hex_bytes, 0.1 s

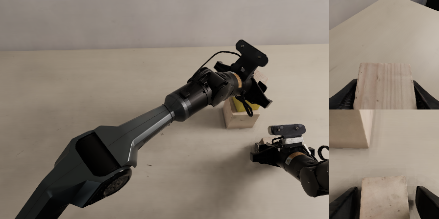R 302 664 323, -6 72 69, 100 0 9, 65. L 232 514 435, 65 55 52, 63 -1 -78, 54. Camera 684, 0 83 56, 100 0 0

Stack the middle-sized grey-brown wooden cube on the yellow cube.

800800800800800800C708037FE79880080080024F
